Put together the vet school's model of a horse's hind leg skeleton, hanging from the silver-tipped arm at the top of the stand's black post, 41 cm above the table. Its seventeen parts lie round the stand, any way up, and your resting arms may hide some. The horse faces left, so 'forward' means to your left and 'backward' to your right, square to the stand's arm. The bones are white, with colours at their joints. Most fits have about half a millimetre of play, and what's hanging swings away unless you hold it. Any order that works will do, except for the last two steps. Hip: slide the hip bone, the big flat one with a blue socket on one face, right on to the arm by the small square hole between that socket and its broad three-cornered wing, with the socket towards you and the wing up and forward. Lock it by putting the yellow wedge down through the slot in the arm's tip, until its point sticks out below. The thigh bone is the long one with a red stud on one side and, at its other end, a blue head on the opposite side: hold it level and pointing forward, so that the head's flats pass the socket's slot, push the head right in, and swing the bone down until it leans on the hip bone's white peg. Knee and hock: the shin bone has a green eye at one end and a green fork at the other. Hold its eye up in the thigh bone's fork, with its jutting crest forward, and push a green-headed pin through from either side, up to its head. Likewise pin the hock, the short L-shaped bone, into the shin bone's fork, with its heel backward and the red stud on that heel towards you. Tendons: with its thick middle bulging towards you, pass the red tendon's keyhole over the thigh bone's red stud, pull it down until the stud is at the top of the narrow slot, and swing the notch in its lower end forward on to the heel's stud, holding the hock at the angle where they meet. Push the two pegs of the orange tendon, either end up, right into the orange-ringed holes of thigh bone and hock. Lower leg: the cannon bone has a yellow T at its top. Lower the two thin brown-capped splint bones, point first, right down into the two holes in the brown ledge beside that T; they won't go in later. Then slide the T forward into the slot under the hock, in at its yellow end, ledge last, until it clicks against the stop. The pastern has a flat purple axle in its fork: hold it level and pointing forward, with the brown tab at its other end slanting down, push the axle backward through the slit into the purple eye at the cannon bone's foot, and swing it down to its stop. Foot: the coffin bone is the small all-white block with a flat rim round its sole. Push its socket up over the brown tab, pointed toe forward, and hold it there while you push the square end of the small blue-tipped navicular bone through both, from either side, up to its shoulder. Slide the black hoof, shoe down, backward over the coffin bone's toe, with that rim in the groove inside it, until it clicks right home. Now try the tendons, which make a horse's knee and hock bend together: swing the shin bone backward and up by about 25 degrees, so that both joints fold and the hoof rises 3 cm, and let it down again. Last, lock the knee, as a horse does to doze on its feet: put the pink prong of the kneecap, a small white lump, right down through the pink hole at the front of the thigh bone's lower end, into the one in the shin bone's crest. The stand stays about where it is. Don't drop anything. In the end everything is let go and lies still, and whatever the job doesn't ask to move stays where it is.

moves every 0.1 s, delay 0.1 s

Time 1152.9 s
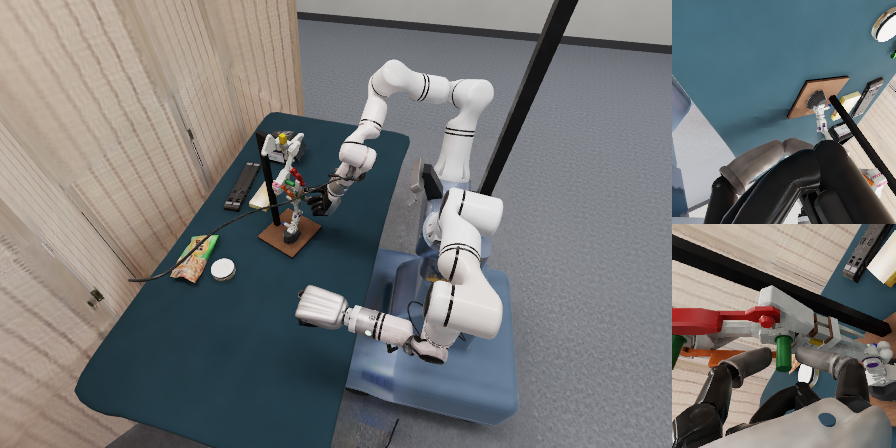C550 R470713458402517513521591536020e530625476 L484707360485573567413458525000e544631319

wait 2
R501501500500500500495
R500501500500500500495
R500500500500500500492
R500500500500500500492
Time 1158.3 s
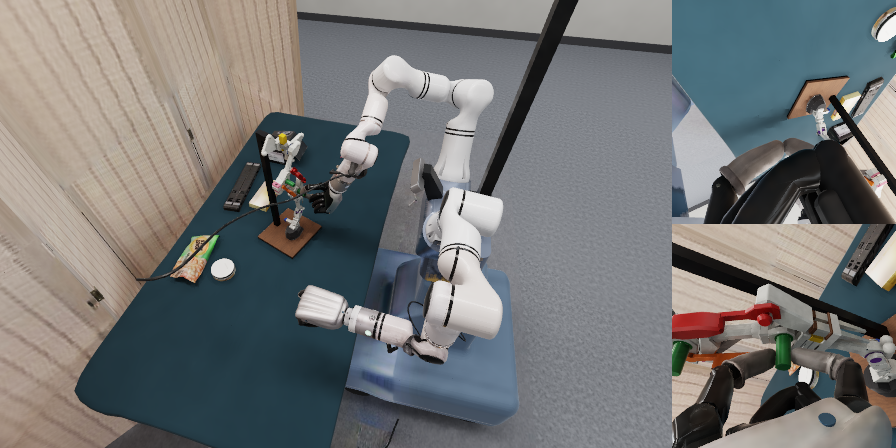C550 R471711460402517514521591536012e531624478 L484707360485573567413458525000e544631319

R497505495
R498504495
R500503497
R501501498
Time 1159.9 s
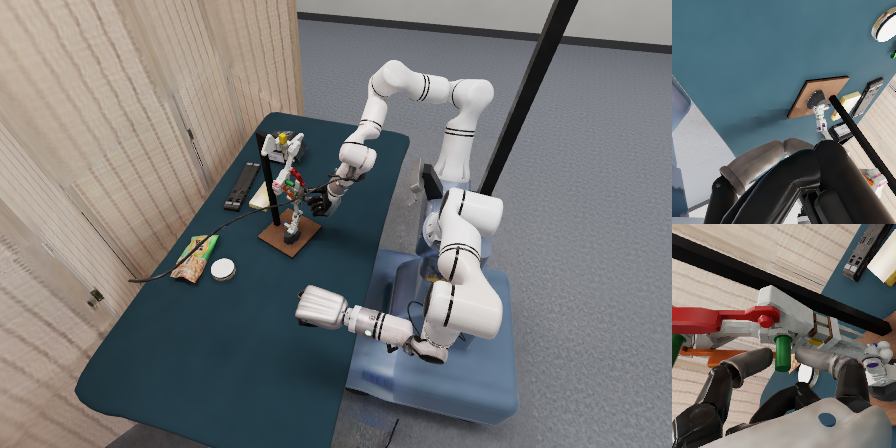C550 R470713458402517513521591536019e531625476 L484707360485573567413458525000e544631319

R506499499
R512498499
R515496498
R514495498
R513496497
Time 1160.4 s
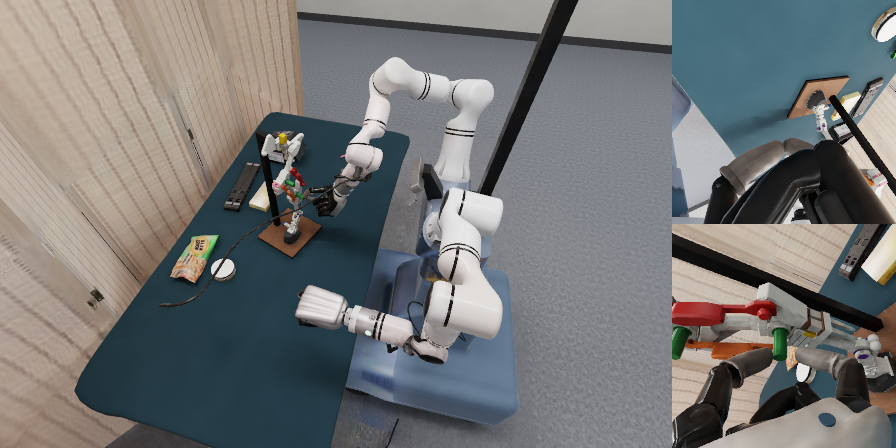C550 R475712457402518514521591536019e531623476 L484707360485573567413458525000e544631319

R507497498
R505497498
R505496499
R507497498
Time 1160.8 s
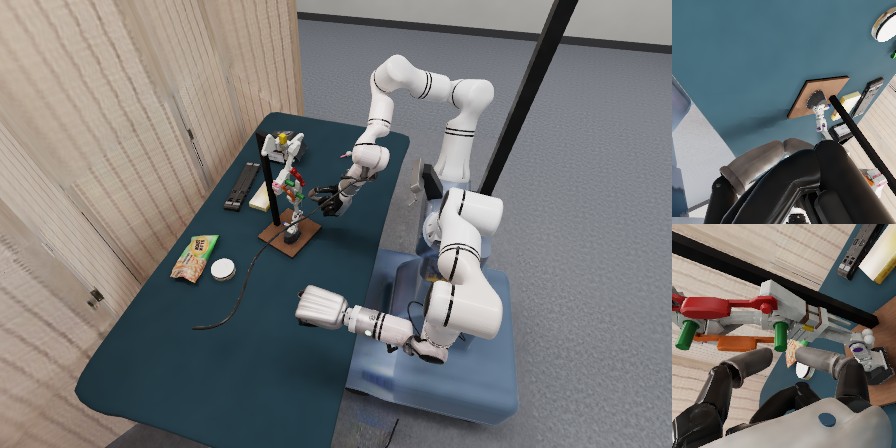C550 R478712457402517513521591536019e532622475 L484707360485573567413458525000e544631319

R507497498
R506497498
R506497499
R504498499
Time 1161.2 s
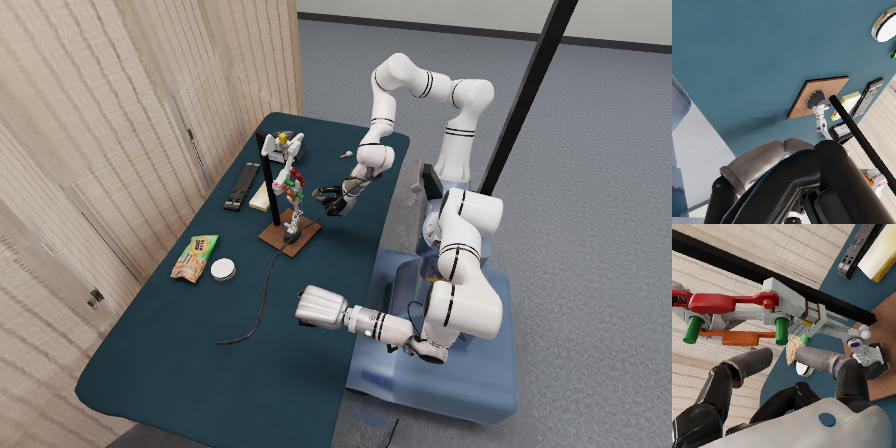C550 R481711456402517513521591536019e532620475 L484707360485573567413458525000e544631319

R501498499
hold
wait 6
R505498516503496497500
R509496532506492494500
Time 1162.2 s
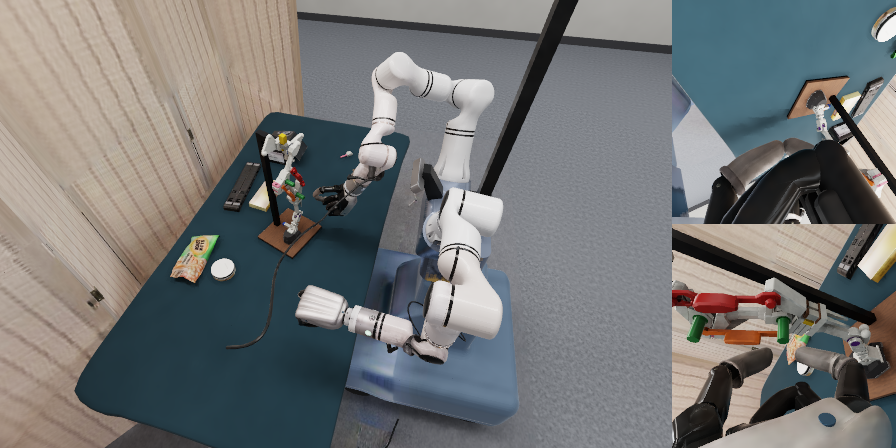C550 R482710457402518512521590537020e533619477 L484707360485573567413458525000e544631319

R510493550509490493505
R511491557511488492505
R510491561511488492505e514474540
R509491560511488492500e518474537
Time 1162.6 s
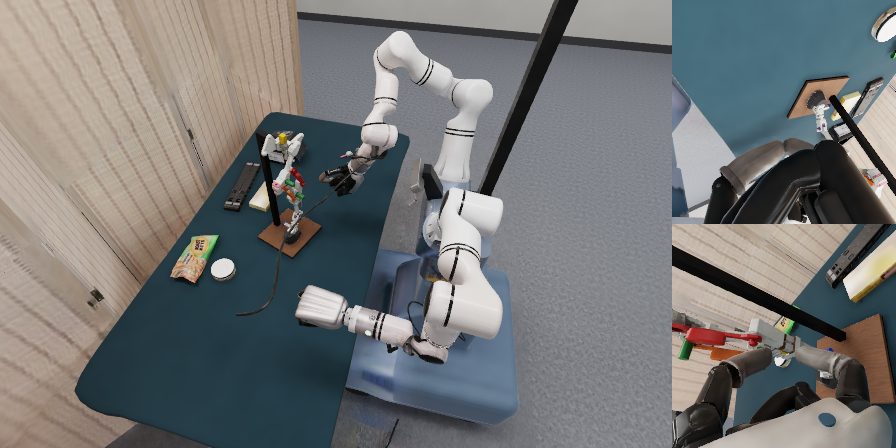C550 R487708475404528498522582553021e535612491 L484707360485573567413458525000e544631319

R508492558511488491500
R508493558510489491500
R506494556510489492500
R506495556511488492500
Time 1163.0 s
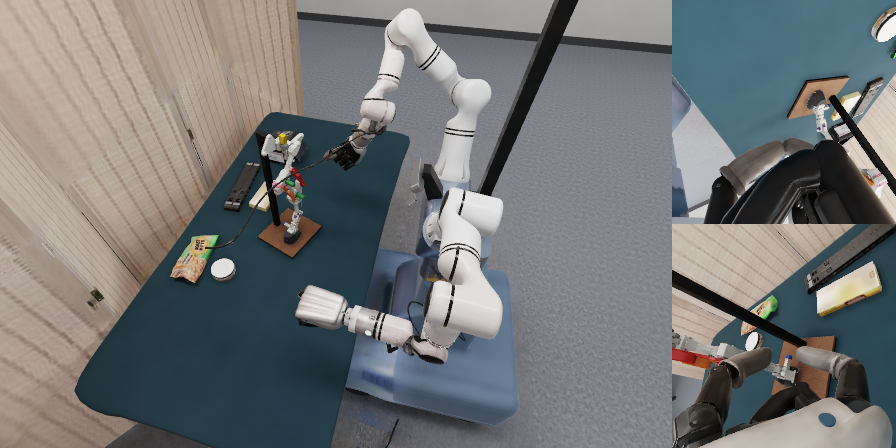C550 R490705498410542484520569570021e542604505 L484707360485573567413458525000e544631319

R506497553511488492505e521487520
R506498552511489492505e520488516
R505500549510488492505
R505502548510488492500
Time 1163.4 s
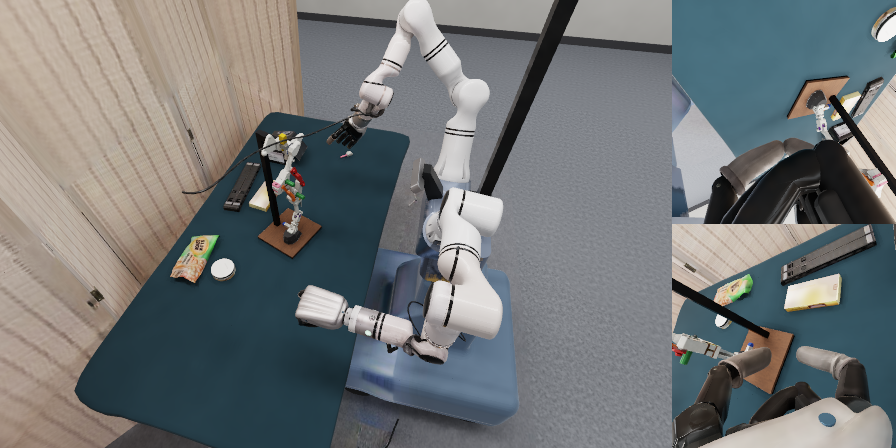C550 R493704518421556476513554583022e550600514 L484707360485573567413458525000e544631319

R506504547511488492500
R507507544511488492500
R508510541511487492505
R509512539511487491505e499503504
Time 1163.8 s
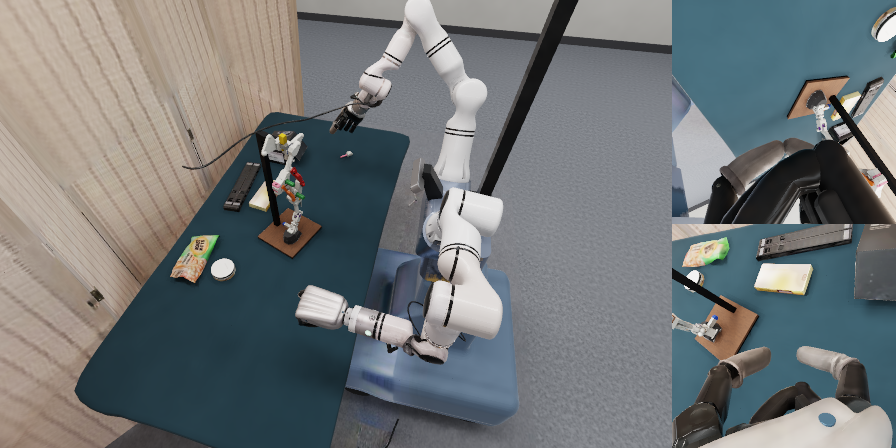C550 R495706536434569471501539592023e554600520 L484707360485573567413458525000e544631319

R510516537511487491505e495506502
R510518534511486491500
R512523531511486490500
R514525530512487491500
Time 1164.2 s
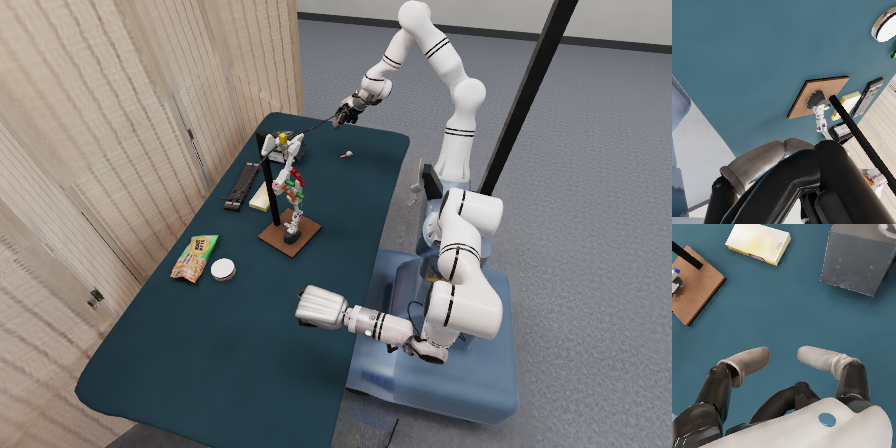C550 R499711550448581472487525596024e553603522 L484707360485573567413458525000e544631319

R516529527511486490500
R517531527511485490500
R518534526512486490505
R519538524512486490505e484535506
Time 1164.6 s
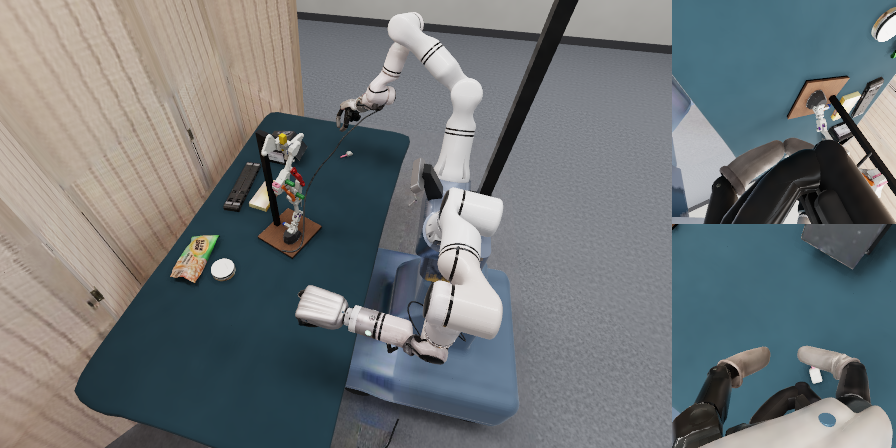C550 R504722562464590477470512595025e549613526 L484707360485573567413458525000e544631319

R520541522511486490500e485540505
R522542521511485489500
R522539518510488491500
R519536516509489492500
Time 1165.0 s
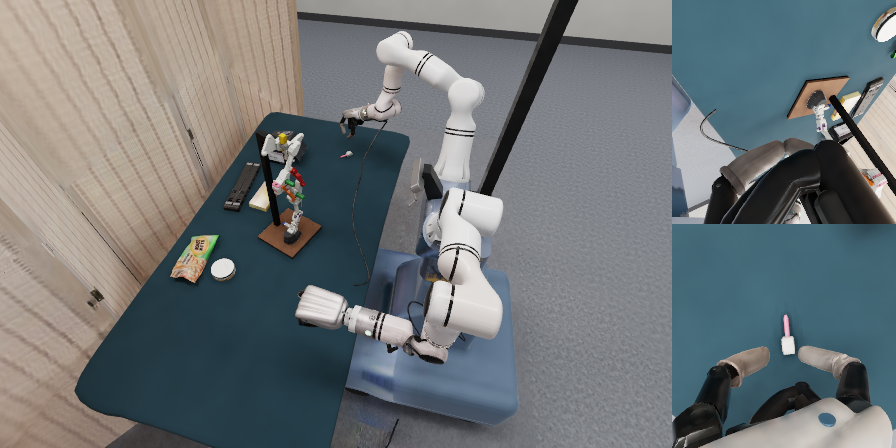C550 R511737570479597487453502588025e544628529 L484707360485573567413458525000e544631319

R511529508505494495500
R505524502
R502520499
R503518499e495517495
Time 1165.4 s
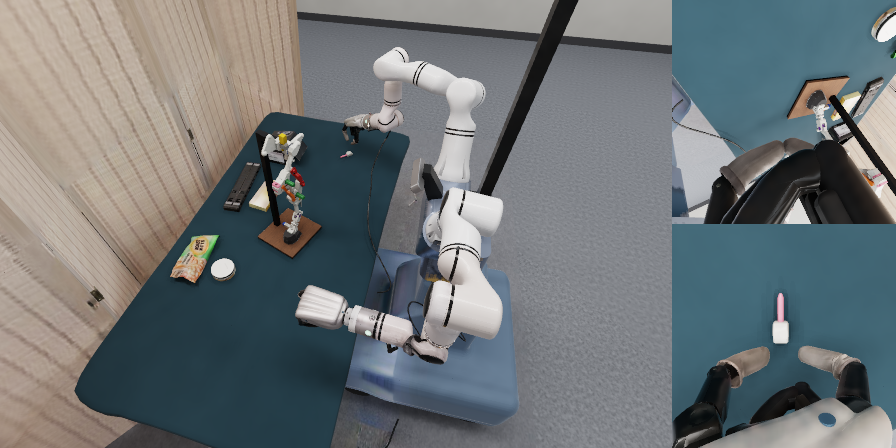C550 R514748573485599492447499585025e543640530 L484707360485573567413458525000e544631319

R502513500e495512495
R502509500
R501504500
R502503500
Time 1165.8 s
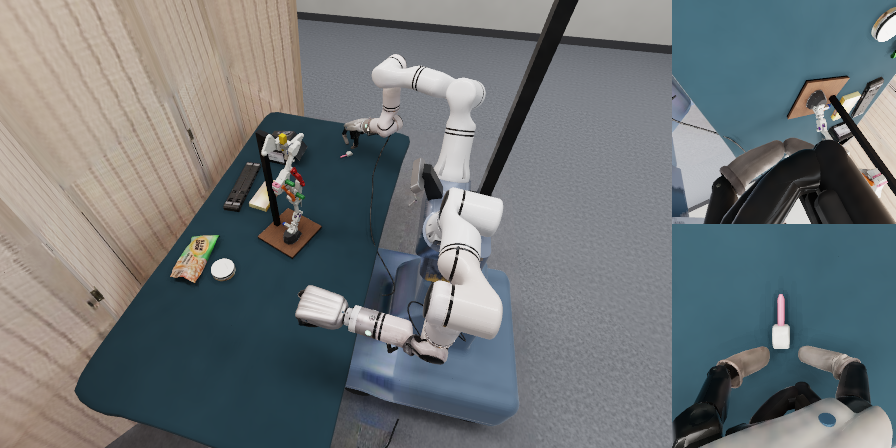C550 R514752573485599492447499585025e542644529 L484707360485573567413458525000e544631319

R503502500
R503502500
R503502500
R502502500
R502501501
hold
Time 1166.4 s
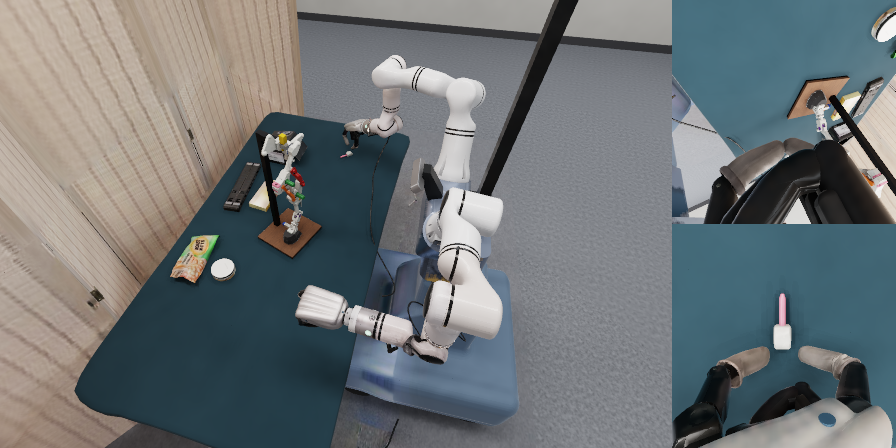C550 R514752573486599492447499585026e542644529 L484707360485573567413458525000e544631319

hold
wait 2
R499506499
R498513499
R500517497
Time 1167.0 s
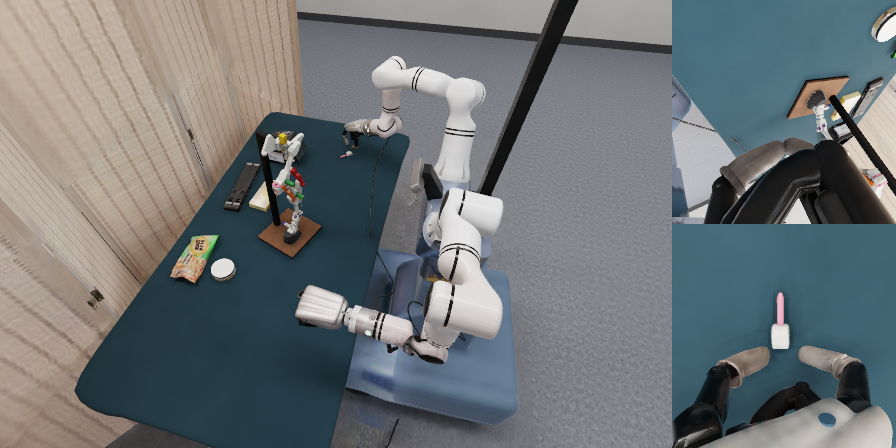C550 R514754574485599492447499585026e542646529 L484707360485573567413458525000e544631319

R500518497
R499517498
R499516498
R500510498500500500494
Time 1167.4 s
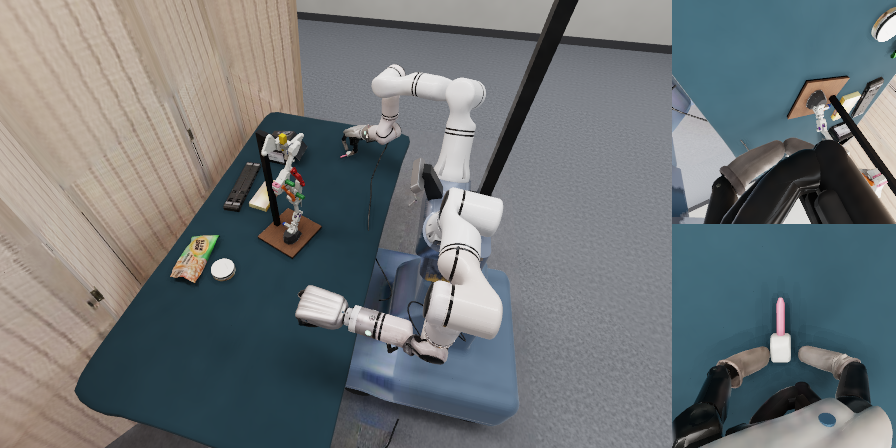C550 R513760573486599492447499585026e542652528 L484707360485573567413458525000e544631319

R501504498500500500494
hold
hold
hold
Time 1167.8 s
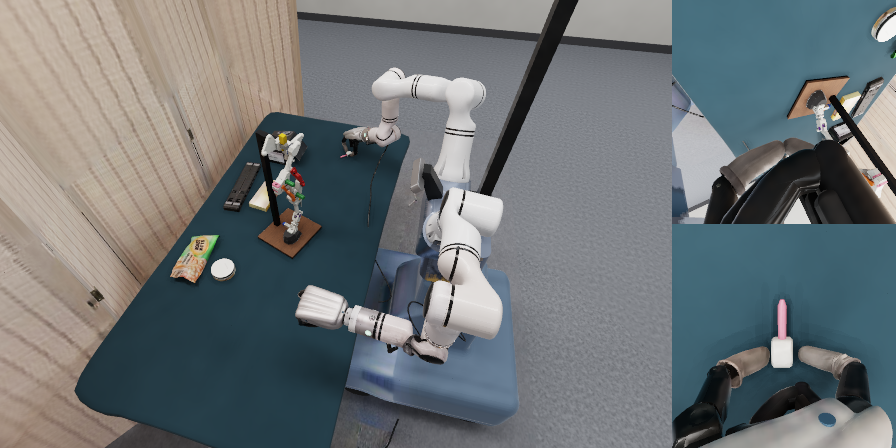C550 R514762573486599492447499585026e543654528 L484707360485573567413458525000e544631319

hold
R500501500
R500502500
R500501500499500500476
R500501499499500500476
R499500500500500500488e497500497
R499500500500500500488
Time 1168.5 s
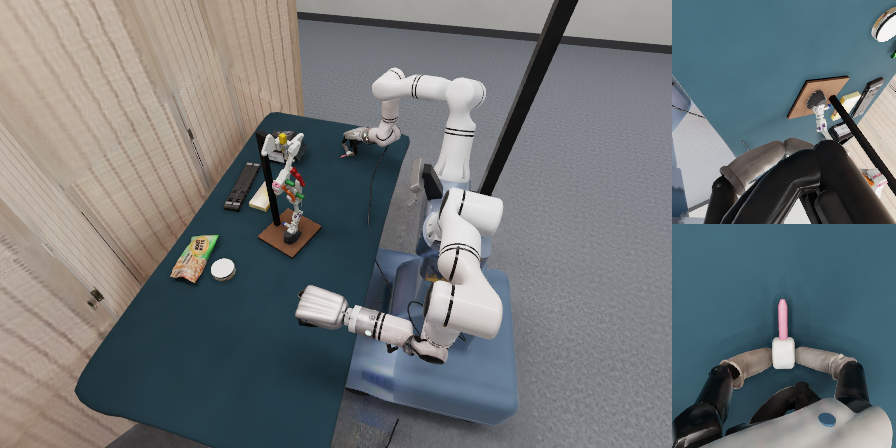C550 R514762573486599492447500585017e543654528 L484707360485573567413458525000e544631319

R499500500500499500488
R499494500
R500488500
R499470501
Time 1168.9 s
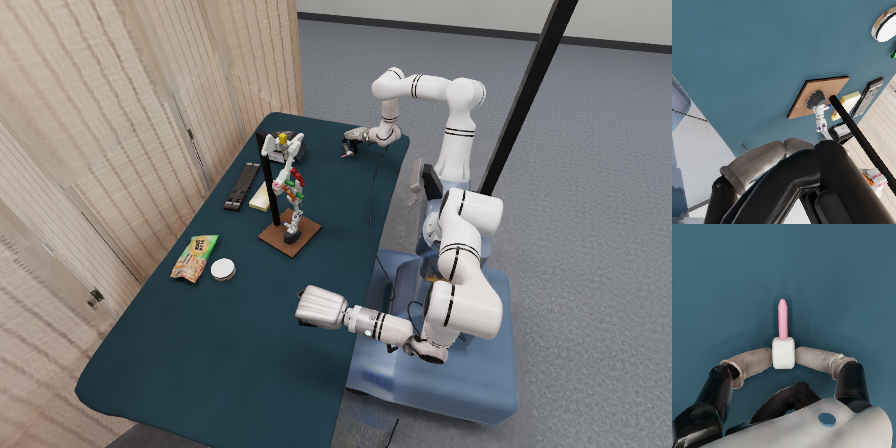C550 R514761572486599491447500585017e542652528 L484707360485573567413458525000e544631319

R497456501
R496468504e494472495
R496488503e495491494
hold
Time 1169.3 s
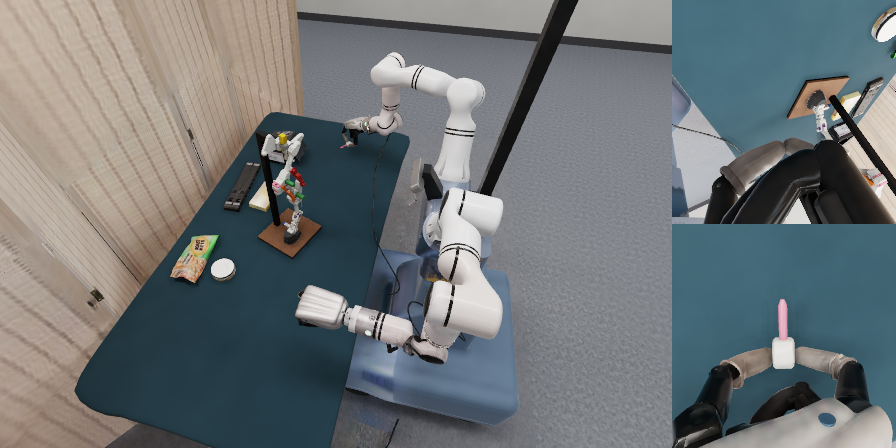C550 R513750573485599492447499585017e541642528 L484707360485573567413458525000e544631319

hold
hold
hold
hold
hold
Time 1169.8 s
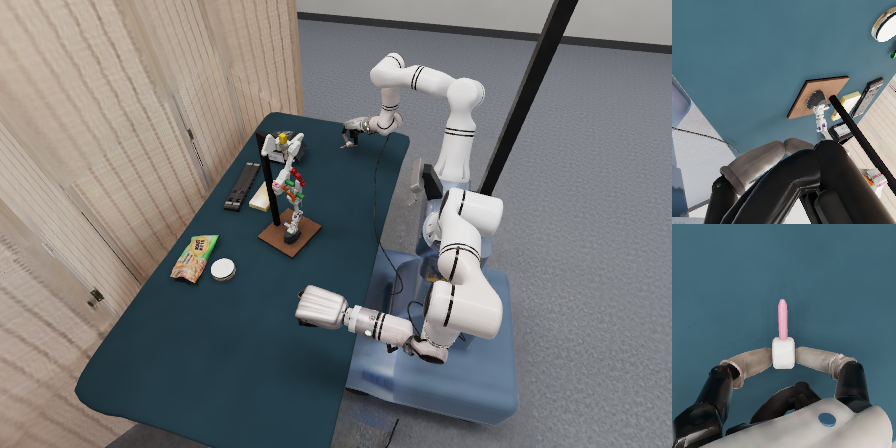C550 R513750573486599491447499585017e540642526 L484707360485573567413458525000e544631319

hold
R487496492502505501490
R473492483504509503490
R464489465504512505490
R469488457504515505490
R481491447502515504490
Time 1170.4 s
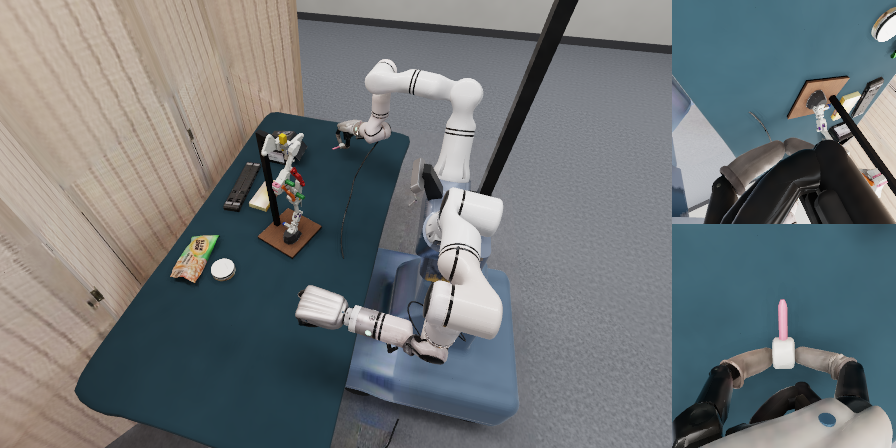C550 R504746564482598499459493591017e533642515 L484707360485573567413458525000e544631319

R492493444501515503490e485501446
R505498443500514501490e489502449
R511500443499513501490
R520503446498512500490
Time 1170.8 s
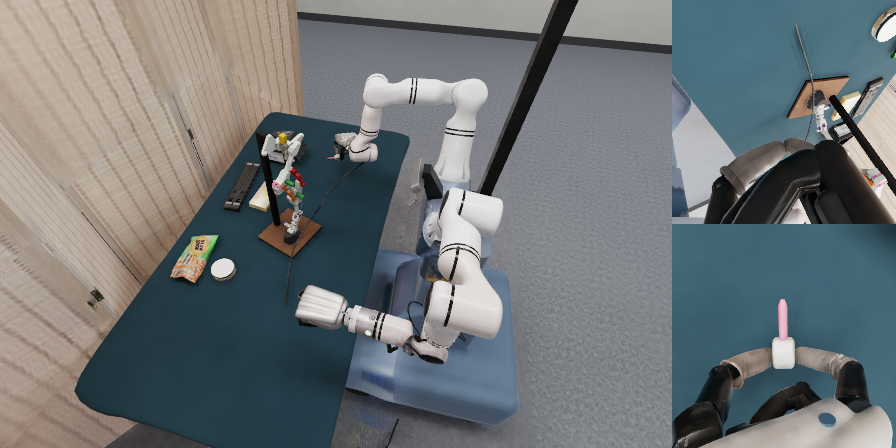C550 R502744542479598504478491597017e528642495 L484707360485573567413458525000e544631319

R523503448498511500490
R527506451498511499490
R530508452497510498490
R533509454497509498490e504507470
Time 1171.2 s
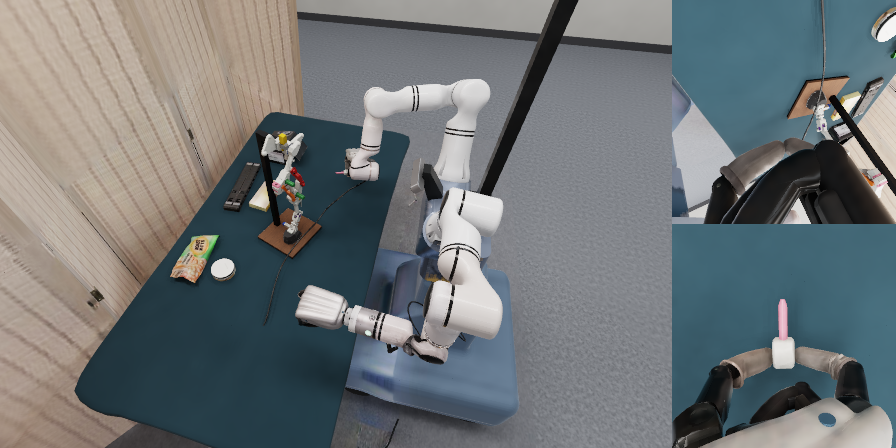C550 R512746521480598504494494600017e528645483 L484707360485573567413458525000e544631319

R535510456497509499490e505507470
R532510462497508499490
R529509468497507498490
R515513483498504499490
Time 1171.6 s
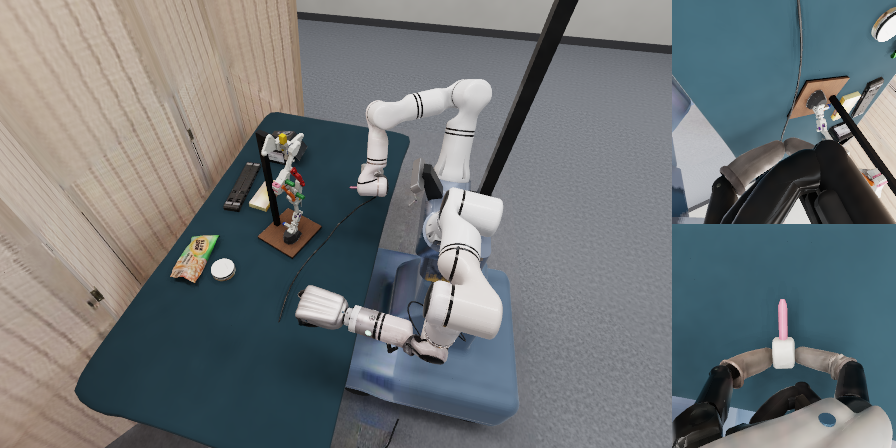C550 R525750505482598502507499600017e529648474 L484707360485573567413458525000e544631319

R505519495
R500517501
R501512500
R500506500
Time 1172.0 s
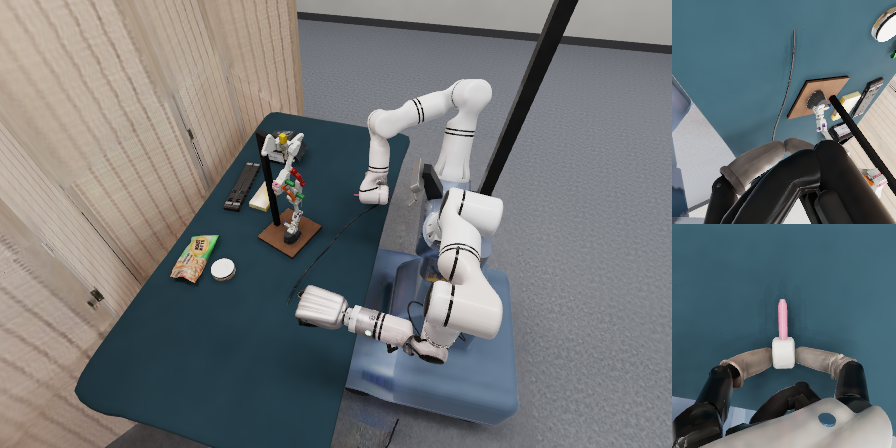C550 R528756502482598502509500600017e530653472 L484707360485573567413458525000e544631319

R500502501
hold
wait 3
R499504500
R499507500
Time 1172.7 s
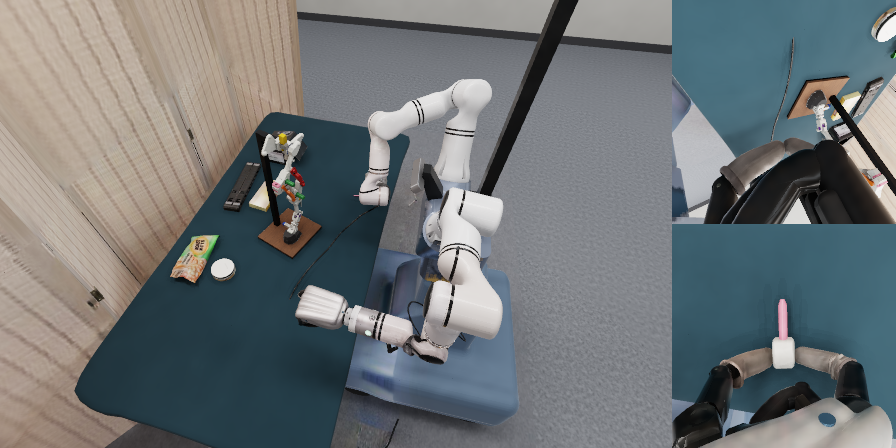C550 R528757502482598502509500600017e531655471 L484707360485573567413458525000e544631319

R501509500
R501508500
R501506500
R501504500
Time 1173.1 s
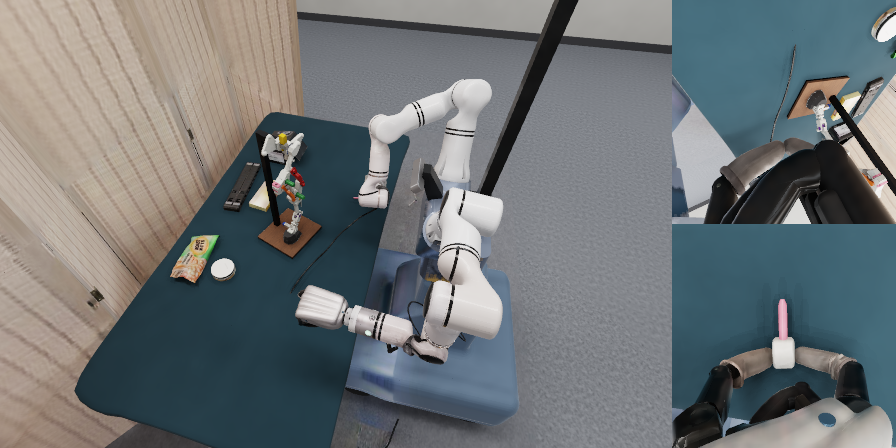C550 R527760502482598502509500600017e531657471 L484707360485573567413458525000e544631319

R501504500
R500505499
R500505500
R501503500
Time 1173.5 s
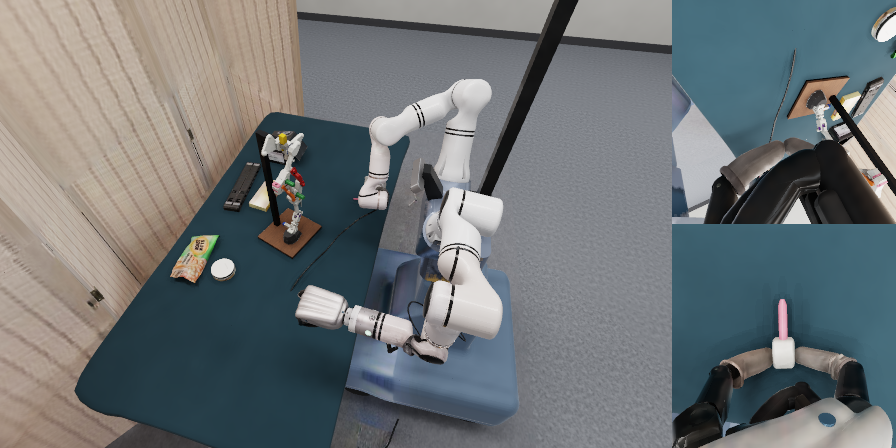C550 R527762502482598501509500600017e532659471 L484707360485573567413458525000e544631319

hold
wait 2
R501500500500500500519
R500500500500500500519
R501494500500500500514
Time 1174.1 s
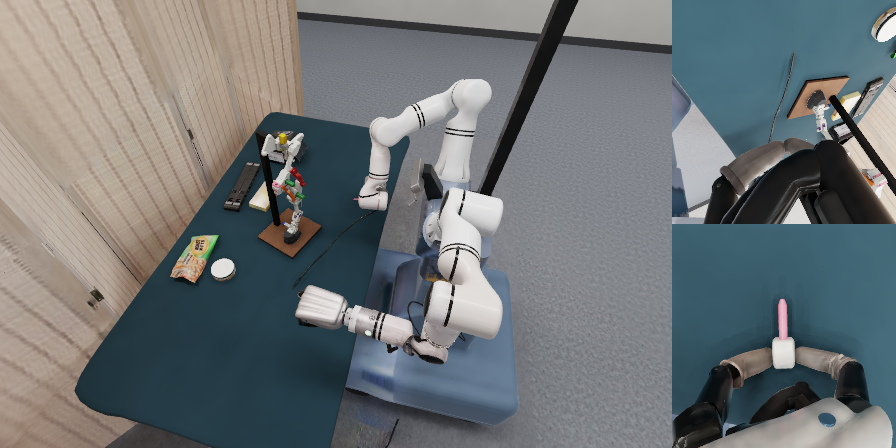C550 R527762502482598502509500600019e532659471 L484707360485573567413458525000e544631319

R502488499500500500505
R503476499
R504468499
R502478500
